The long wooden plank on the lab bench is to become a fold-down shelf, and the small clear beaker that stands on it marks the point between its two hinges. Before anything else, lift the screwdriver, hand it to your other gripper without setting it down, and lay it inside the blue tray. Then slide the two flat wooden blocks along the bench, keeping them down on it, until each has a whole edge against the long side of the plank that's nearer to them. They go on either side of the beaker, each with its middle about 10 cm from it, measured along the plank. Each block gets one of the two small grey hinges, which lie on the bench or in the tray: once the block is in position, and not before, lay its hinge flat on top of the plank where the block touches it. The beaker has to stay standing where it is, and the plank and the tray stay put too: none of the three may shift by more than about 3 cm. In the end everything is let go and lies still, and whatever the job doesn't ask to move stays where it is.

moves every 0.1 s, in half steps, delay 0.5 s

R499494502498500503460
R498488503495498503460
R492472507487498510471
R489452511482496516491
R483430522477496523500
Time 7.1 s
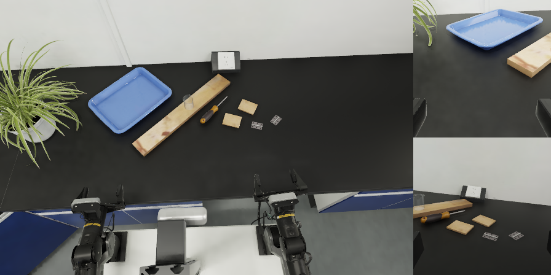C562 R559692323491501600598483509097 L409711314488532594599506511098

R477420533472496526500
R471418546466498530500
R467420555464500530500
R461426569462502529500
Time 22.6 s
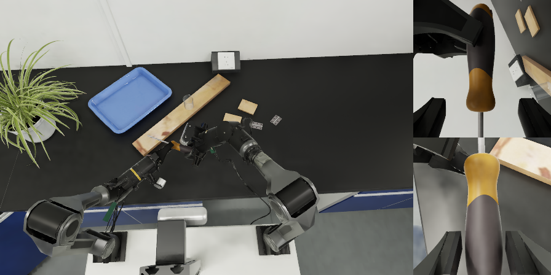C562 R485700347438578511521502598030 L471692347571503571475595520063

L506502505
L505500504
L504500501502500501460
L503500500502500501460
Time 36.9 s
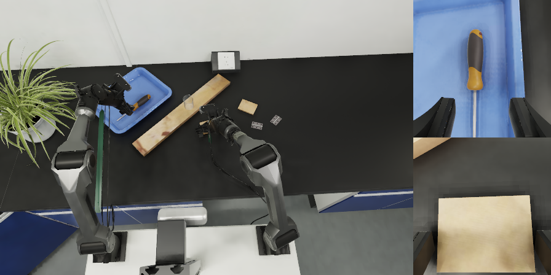C562 R505740393481586547593500537078 L416710407520585549571522433046

R434502474496470502490
R441502474496476502490
R458502479495486503490
R464502481495488503490
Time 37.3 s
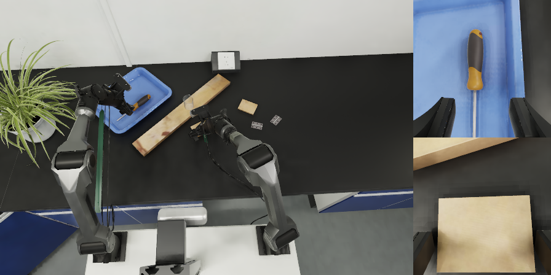C562 R496740391471586542582499558078 L416710407520585549571522434046

R465502483495490503490
R464502484495492503490
R465502483493492505490
R468502482493494505490
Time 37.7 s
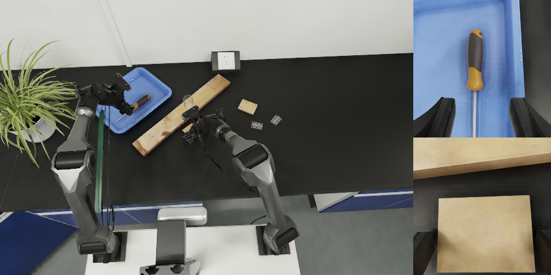C562 R488740390466586538572498569078 L416710407520585549571522434046

R468502485495494503490
R467502487496496505490
R471502488496498505490
R480502487495498503490
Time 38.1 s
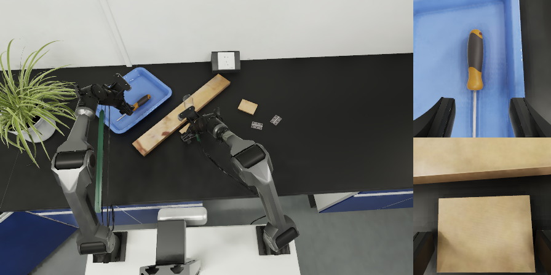C562 R485740389465586536569498572078 L416710407520585549571522434046

R484502488495500503490
R487502487495500503490
R487502487495500503490
R487502487495500503490
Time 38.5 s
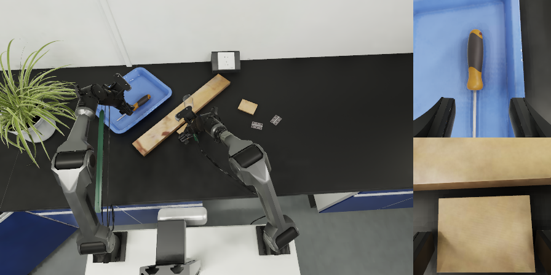C562 R482740389463586535568499574078 L416710407520585549571522434046

R487502487
R490500490
R493500492
R497500495
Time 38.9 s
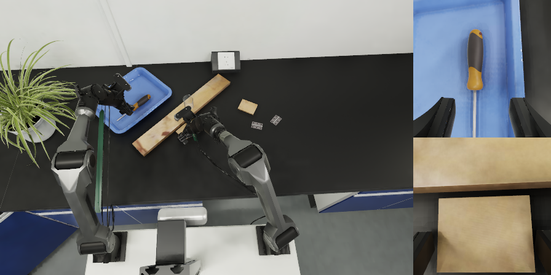C562 R482740390463586535568499574078 L416710407520585549571522434046

hold
hold
hold
hold
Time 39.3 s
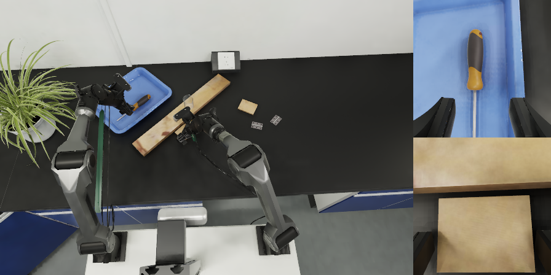C562 R481740388462586534568501574078 L416710407520585549571522434046

hold
R499498504
R497498508
R494498511
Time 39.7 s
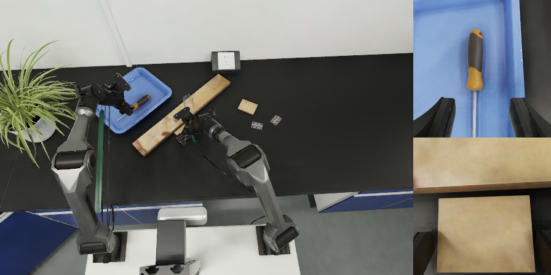C562 R480741388462586533568502574078 L416710407520585549571522434046

R493498515
R493498515502498501490
R494498513
R498498509
R499498507
R501498506
R501498506
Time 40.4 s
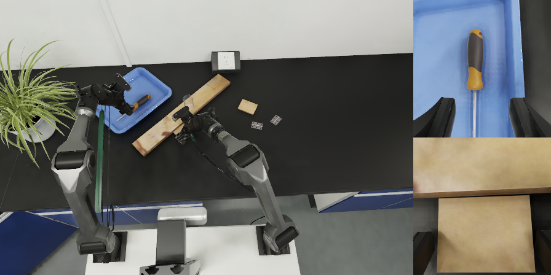C562 R479741389462586532567502574078 L416710407520585549571522434046

R501498506503500500520
R501498506503500500520
R502498504503502500513
R502498504
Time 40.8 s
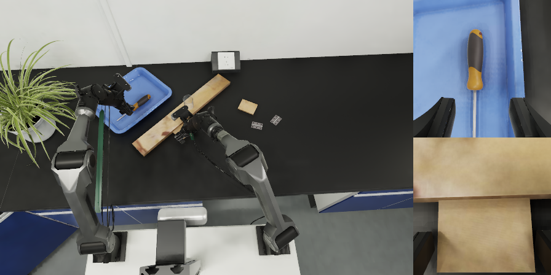C562 R478741389461586532567502575078 L416710407520585549571522434046

R502498504
R502498504
R500492503
R500486503
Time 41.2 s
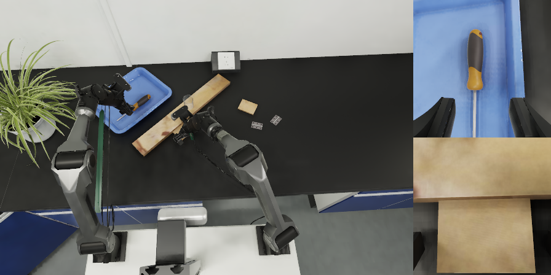C562 R478741389461586532567502575096 L416710407520585549571522434046

R502474501
R501460498
R505438497
R508416496
R531422509501514498500
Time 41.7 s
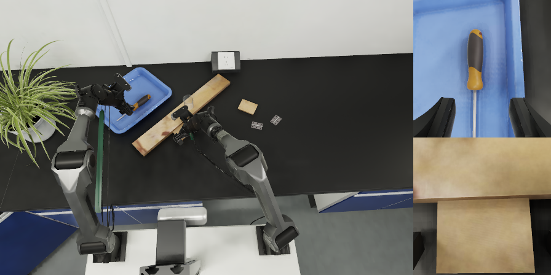C562 R478741390462587532567502574096 L416710407520585549571522434046

R557438522499530494500
R578466534499542492500
R589486539499548492500
R591494539503548492500
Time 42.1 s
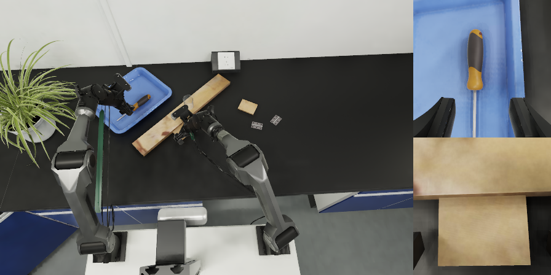C562 R479737389463587532567501575096 L416710407520585549571522434046

R593498537503550492500
R591496539508550493500
R592492542512548494500
R593488543514548496500
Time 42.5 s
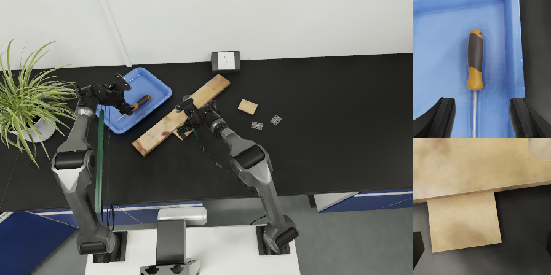C562 R488731392473589537579499561096 L416710407520585549571522434046

R593486543515548497500
R595484542518548496500
R594482539520546498500
R594480539522544497500
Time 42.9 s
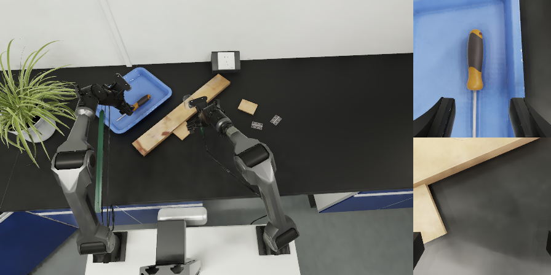C562 R503734396489590543593494537096 L416710407520585549571522434046

R596478537522544497500
R596476537524544499500
R592474535526542500500
R567476525521528499500
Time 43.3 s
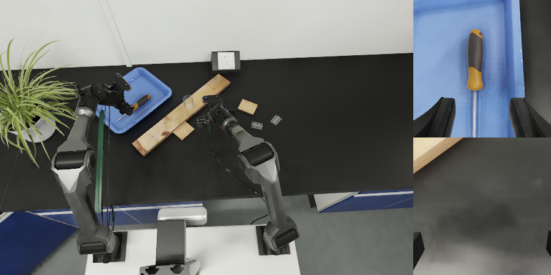C562 R517734401503587549599491511096 L416710407520585549571522434046

R559474521520522498500
R554474519520520498500
R555474521520520498500
R548476517515516497500
